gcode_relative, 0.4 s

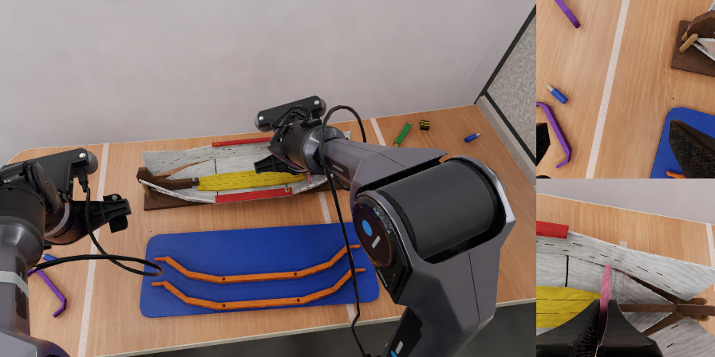R 392 -117 70, 48 -23 -85, 1 -97 26, 5. L 262 261 122, 31 13 -94, 24 -97 -6, 97. Camera -31 6 646, 56 -7 -83, -12 -99 0

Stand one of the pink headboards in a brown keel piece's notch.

T1 G91 G1 X0.1 Y-8.5 Z-1.8 A9.8 B-0.4 C0.1 S0.0
T2 G91 G1 X0.0 Y0.0 Z0.0 A0.0 B0.0 C0.0 S97.8
